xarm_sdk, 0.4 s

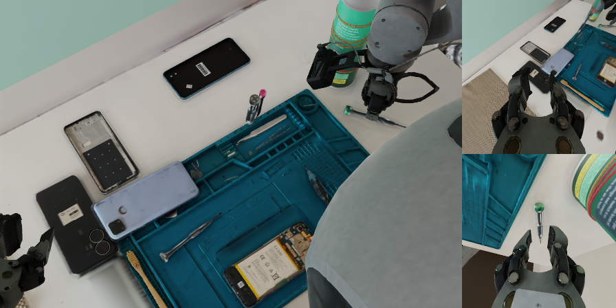R 326 -291 35, -4 -3 -100, 58 -82 0, 33. L 399 302 159, 57 -70 -42, -77 -63 1, 34. Camera 29 236 858, 39 -28 -88, -58 -82 0
right.set_servo_cartesian([325.9, -291.1, 35.1, -180.0, 2.6, 35.3])
right.set_gripper_position(234)
left.set_servo_cartesian([398.7, 301.9, 158.5, 178.9, -65.1, -49.6])
left.set_gripper_position(237)

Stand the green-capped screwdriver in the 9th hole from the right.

right.set_servo_cartesian([325.0, -291.0, 25.3, -179.9, 2.6, 36.0])
right.set_gripper_position(238)
left.set_servo_cartesian([398.7, 301.8, 158.5, 178.8, -65.1, -49.6])
left.set_gripper_position(240)
